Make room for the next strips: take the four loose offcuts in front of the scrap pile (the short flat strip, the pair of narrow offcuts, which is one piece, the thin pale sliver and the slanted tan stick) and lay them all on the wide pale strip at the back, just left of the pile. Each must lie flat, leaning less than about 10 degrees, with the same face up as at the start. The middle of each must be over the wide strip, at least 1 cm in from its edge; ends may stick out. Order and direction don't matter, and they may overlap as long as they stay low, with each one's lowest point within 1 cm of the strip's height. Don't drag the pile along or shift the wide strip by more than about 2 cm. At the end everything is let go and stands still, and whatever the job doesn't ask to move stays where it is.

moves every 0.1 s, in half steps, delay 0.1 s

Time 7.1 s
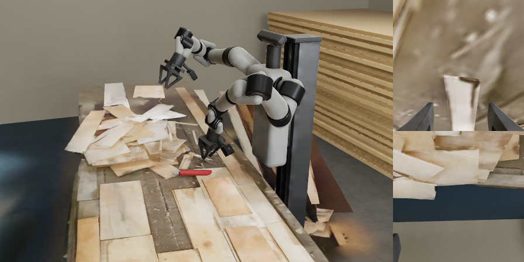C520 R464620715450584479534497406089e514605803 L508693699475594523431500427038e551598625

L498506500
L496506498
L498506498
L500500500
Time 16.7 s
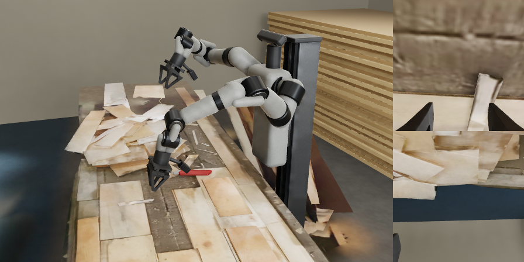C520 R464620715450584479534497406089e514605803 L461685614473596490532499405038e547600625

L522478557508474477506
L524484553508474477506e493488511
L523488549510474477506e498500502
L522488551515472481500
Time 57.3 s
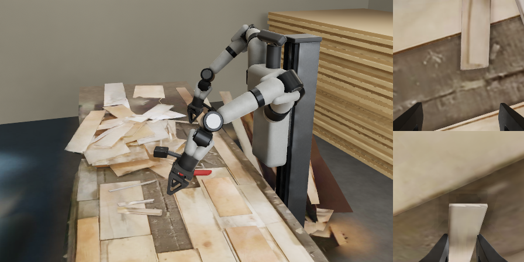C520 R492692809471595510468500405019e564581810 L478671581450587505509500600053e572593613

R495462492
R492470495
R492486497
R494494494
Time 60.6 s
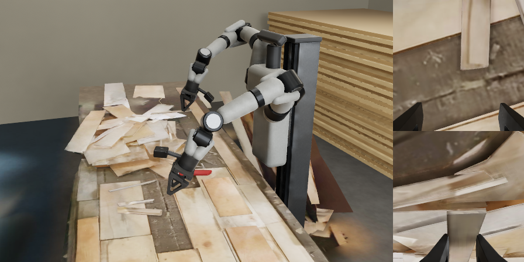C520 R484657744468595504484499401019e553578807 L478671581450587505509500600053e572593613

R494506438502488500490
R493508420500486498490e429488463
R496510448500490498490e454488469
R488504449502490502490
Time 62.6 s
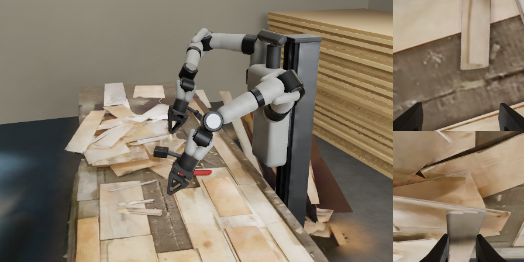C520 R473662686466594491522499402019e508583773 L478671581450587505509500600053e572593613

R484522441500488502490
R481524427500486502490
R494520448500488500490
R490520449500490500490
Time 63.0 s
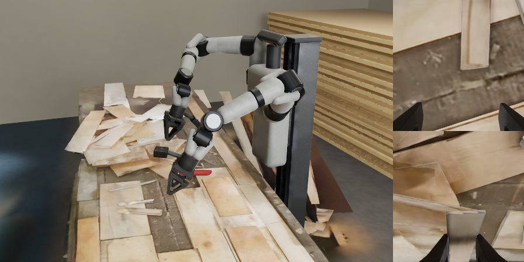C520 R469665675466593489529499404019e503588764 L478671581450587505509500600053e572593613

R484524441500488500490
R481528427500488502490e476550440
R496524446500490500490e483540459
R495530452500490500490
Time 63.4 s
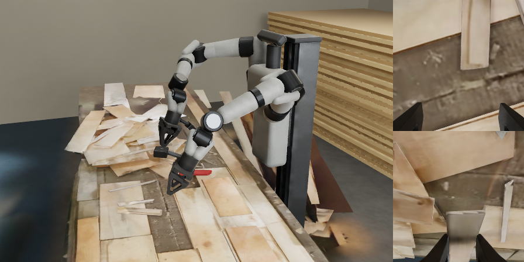C520 R466668663466593486535499406019e499594754 L478671581450587505509500600053e572593613

R484532445500490500490
R481534431500490500490
R498524446500490500490
R498528448500490500490
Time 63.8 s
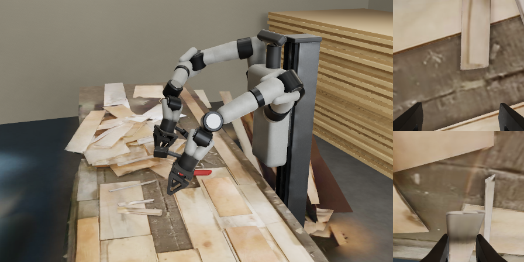C520 R462672654466593485540500408019e497600744 L478671581450587505509500600053e572593613

R488534441498490500490
R483542433498490500490
R501532450500490498490
R501536452500494498490
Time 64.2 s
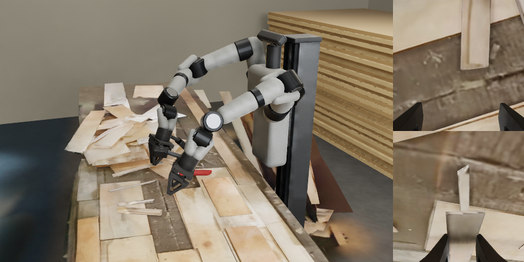C520 R458678643466593483545500411019e499606733 L478671581450587505509500600053e572593613

R490544447
R492552446
R507554449
R507554455
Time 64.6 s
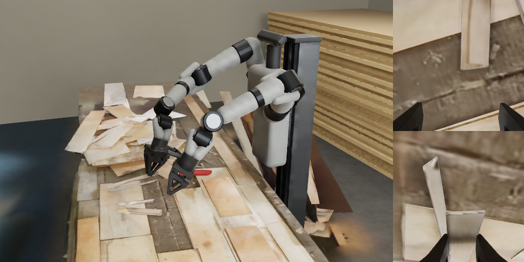C520 R455685635466592482546500411019e503611720 L478671581450587505509500600053e572593613

R510544473
R515534489
R512518493
R506512498
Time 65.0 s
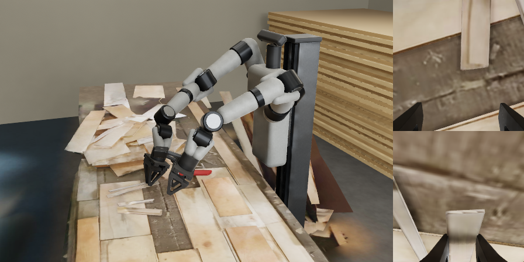C520 R455691630467593482547499412019e507614712 L478671581450587505509500600053e572593613

R504508500500498500520
R504508500500498500520
R504508500500498500516
R504508500
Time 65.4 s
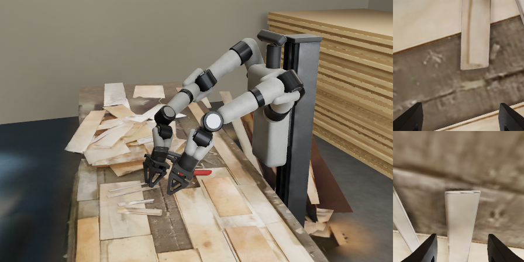C520 R455692630467593481547499412037e507614711 L478671581450587505509500600053e572593613

R502506502
R498504502
hold
R504488502
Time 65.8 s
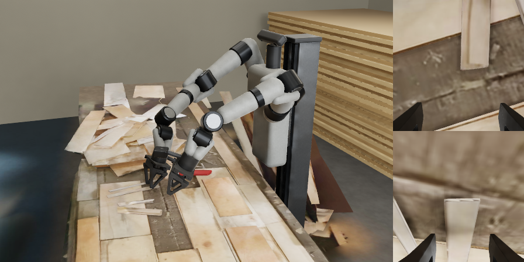C520 R456693630467593481548499412038e507614712 L478671581450587505509500600053e572593613

R508476503
R517444513
R516424527
R523422537e465470575
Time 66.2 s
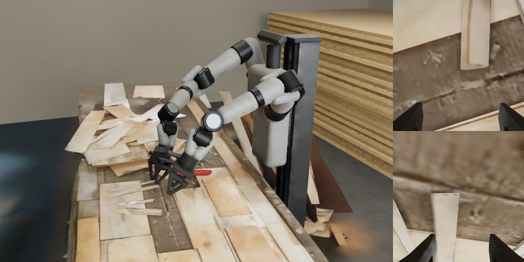C520 R462686630469593480549498413038e504612717 L478671581450587505509500600053e572593613

R527430540e471474574
R529454538
R520464535
R510482523
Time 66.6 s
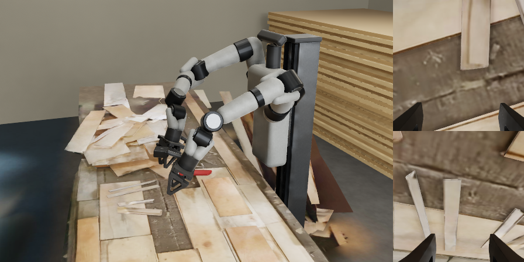C520 R469674635468593480549498413038e499607729 L478671581450587505509500600053e572593613

R499494512
R492500507
R494500506
R494500506
R494500506
R496500504
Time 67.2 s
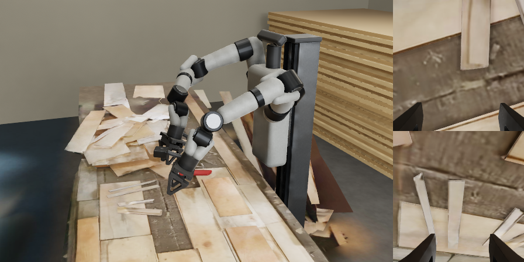C520 R470672637468593480549499413038e499605732 L478671581450587505509500600053e572593613

hold
hold
hold
hold
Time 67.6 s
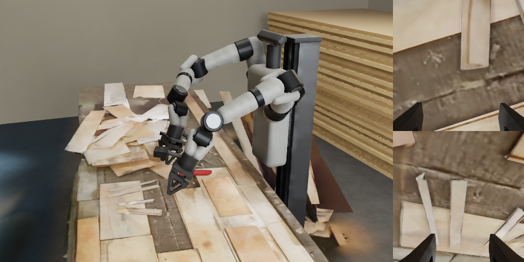C520 R470672637467593481549499413038e499605732 L478671581450587505509500600053e572593613

hold
hold
hold
hold
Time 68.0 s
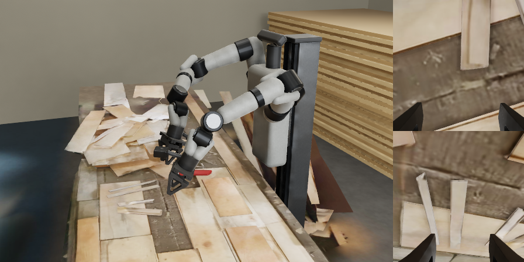C520 R470672637467593481548499413038e499605732 L478671581450587505509500600053e572593613

hold
hold
hold
hold
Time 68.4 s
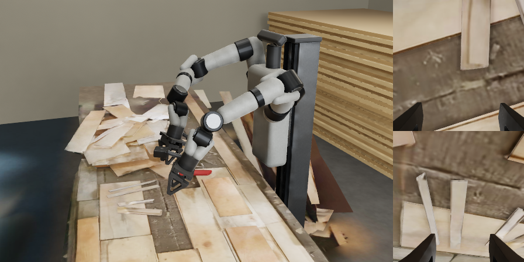C520 R470672637467593481548499413038e499605732 L478671581450587505509500600053e572593613

done
